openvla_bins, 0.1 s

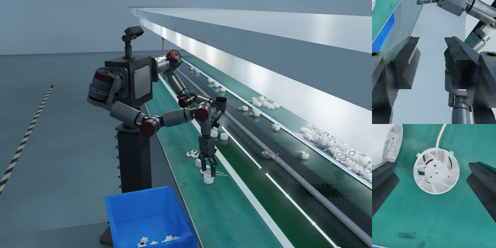R 118 253 1710, 8 94 33, 54 24 -81, 67. L 117 31 1963, -34 33 -88, 29 -85 -43, 25. Camera 871, 0 -94 -34

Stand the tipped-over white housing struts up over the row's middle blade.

128 123 127 128 127 128 229 128 128 128 128 128 128 80
